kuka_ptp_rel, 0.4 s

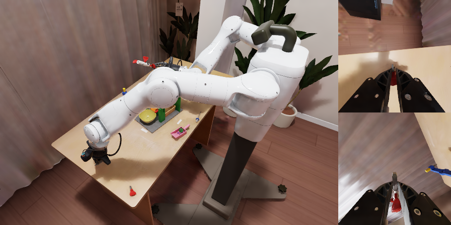R joints 2 -62 -38 -102 -117 -7 69, 579 -13 279, 97 23 2, -14 66 -73, 10. L joints -9 -60 100 -50 118 21 24, 510 523 52, 25 15 -96, 97 -9 24, 10. Camera -54 745 856, 41 -59 -69, -82 -57 0

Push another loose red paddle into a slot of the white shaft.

R: PTP_REL {A1 2.09, A2 0.37, A3 -0.88, A4 4.09, A5 -4.90, A6 2.39, A7 -12.53}
R: GRIP(0.0)
L: PTP_REL {A1 -11.73, A2 0.67, A3 0.39, A4 -16.09, A5 -0.14, A6 -2.10, A7 -9.26}
L: GRIP(0.0)
